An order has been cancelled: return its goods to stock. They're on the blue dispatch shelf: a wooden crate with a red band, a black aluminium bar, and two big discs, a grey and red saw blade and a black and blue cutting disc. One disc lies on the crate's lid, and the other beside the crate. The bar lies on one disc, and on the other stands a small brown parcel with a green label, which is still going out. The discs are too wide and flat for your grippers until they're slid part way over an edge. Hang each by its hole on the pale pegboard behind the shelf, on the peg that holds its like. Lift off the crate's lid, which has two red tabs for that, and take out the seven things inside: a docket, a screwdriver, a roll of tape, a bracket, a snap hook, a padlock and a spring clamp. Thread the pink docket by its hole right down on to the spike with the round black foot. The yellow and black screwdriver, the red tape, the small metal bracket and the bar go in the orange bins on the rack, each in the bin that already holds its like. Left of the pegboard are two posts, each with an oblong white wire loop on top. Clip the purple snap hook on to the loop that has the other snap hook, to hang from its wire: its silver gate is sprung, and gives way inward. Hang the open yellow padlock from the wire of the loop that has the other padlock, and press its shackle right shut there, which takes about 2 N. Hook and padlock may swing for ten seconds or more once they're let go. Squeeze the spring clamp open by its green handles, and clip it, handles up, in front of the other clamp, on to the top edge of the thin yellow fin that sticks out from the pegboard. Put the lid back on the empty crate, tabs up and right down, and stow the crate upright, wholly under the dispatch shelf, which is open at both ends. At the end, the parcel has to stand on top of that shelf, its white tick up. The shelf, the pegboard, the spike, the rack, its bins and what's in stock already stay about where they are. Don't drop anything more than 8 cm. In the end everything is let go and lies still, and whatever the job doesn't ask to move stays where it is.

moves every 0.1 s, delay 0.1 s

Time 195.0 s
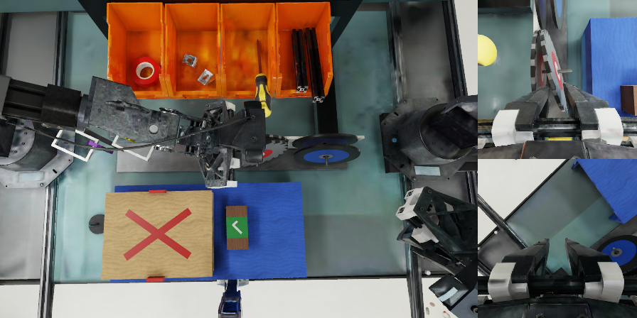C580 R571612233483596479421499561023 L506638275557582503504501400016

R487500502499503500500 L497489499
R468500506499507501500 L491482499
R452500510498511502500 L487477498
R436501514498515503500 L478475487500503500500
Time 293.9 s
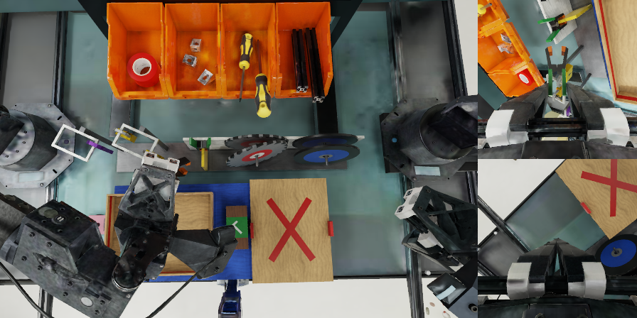C580 R571612233482596479422499562000 L471614263496578563449552432024

L527507518503544532490
L527509517503542533490
L527510518503541533490
L521518515503532527490
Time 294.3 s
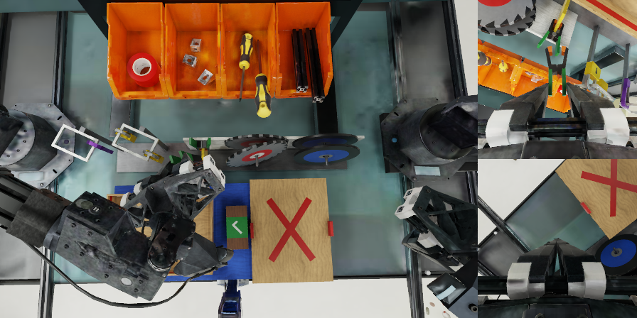C580 R571612233482596479422499562000 L478618270497574567405518476024

L516524512503524521490
L509527507502514512490
L505528503501506505490
L503521502
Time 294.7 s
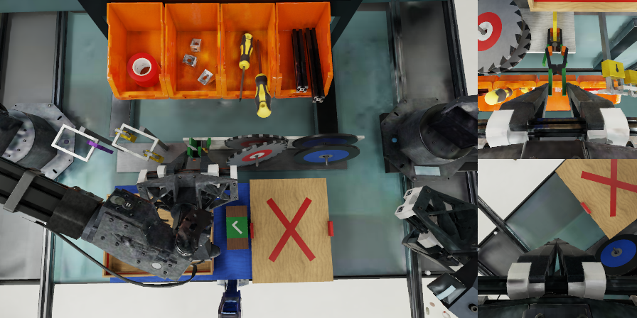C580 R571612233482596479422499562000 L481626273497572569400500496024

L502515501
L502508501
L502503501
L501501501
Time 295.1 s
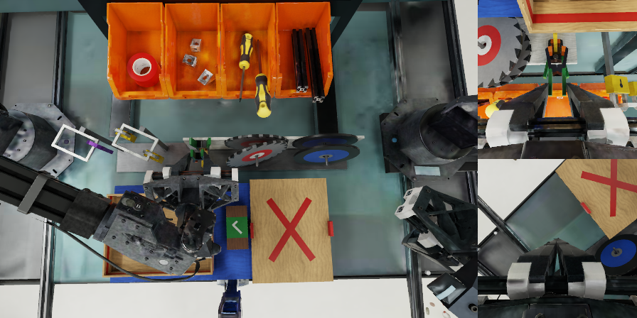C580 R571612233482596479422499562000 L481630273497572569400499497024

L501501501
L502501501
L502501501
hold
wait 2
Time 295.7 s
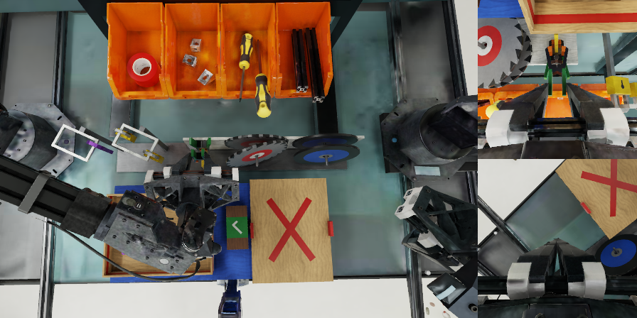C580 R571612233482596479422499562000 L482630273498572569400500497024

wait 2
L500502500
L500503500
L500506500
L500509500
L500513500
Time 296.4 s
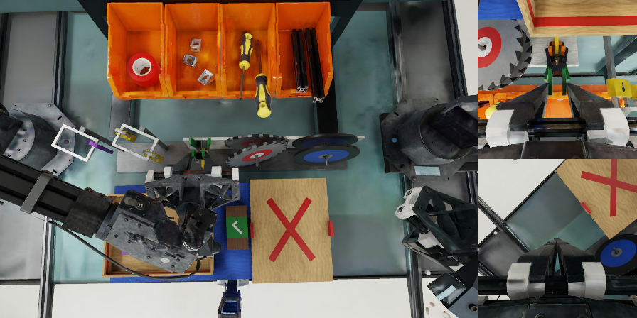C580 R571612233482596479422499562000 L482631273498572569400500497024

L500515500
L500514500
L500512500
L500509499500501499490
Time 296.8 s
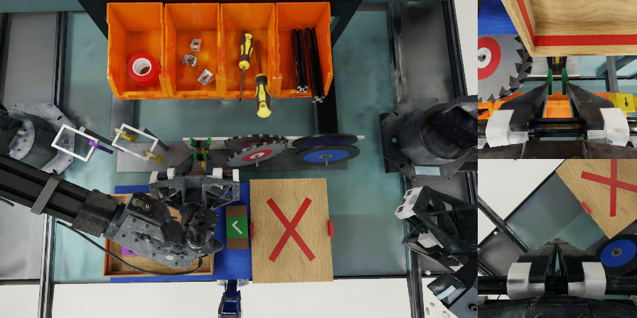C580 R571612233482596479422499562000 L482637273498572569400500497024

L500507500
L500503499
hold
hold
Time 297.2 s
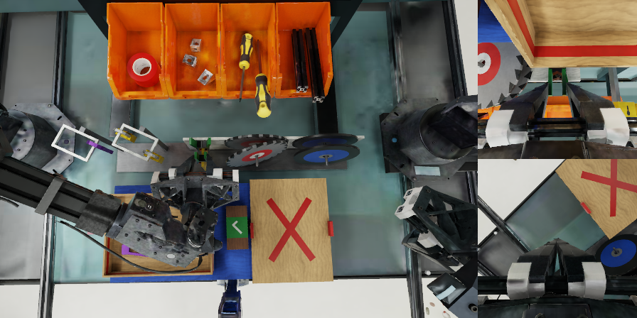C580 R571612233482596479422499562000 L482638273499572569400501497024

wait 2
L500500499500500501526
L499501500500500501526
L500500500500500500520
hold
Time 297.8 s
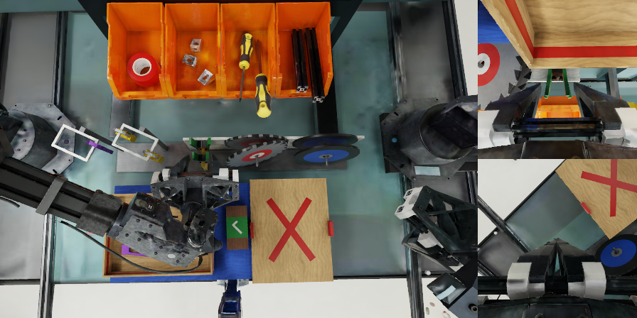C580 R571612233482596479422499562000 L482638273498572569400500497046

hold
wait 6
L501496496
L503491493499500499500
L503484485
